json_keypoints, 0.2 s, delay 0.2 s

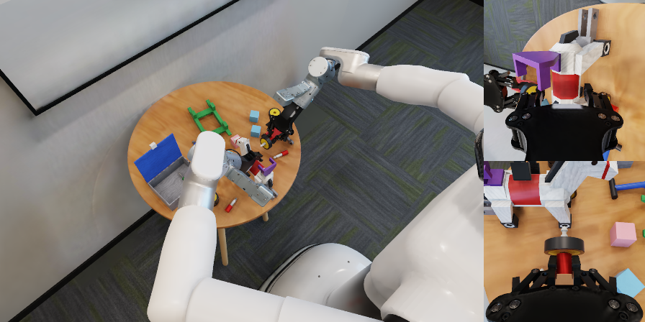R 519 -94 75, -1 74 -67, 100 2 0, 16. L 471 32 97, 2 -58 -82, -2 82 -58, 54. Camera 134 358 932, 38 -33 -86, -64 -77 0
{"right": {"points": [520.5, -182.5, 155.5, 500.9, -94.3, 74.6, 536.4, -93.6, 74.6]}, "left": {"points": [468.2, 100.9, 195.1, 469.9, 61.8, 75.8, 471.1, 1.5, 118.5]}}

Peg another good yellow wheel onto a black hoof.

{"right": {"points": [520.5, -182.5, 155.6, 508.7, -94.2, 74.6, 528.7, -93.9, 74.5]}, "left": {"points": [467.7, 89.6, 172.7, 468.7, 48.9, 53.8, 469.4, -11.4, 98.1]}}
